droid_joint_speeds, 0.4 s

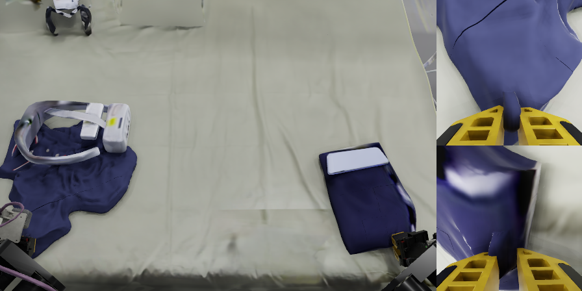R joints -52 89 40 -27 -36 25, 244 -462 48, 58 21 -78, -75 -23 -62, 13. L joints 57 83 36 -25 31 58, 216 488 48, 58 -5 -82, -10 -99 -1, 9. Camera -180 6 1119, 55 0 -83, 3 -100 2

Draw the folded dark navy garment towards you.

[0.00, 0.00, 0.00, -0.01, 0.00, 0.01, 1.00, 0.00, 0.00, 0.00, 0.02, 0.00, -0.01, 1.00]
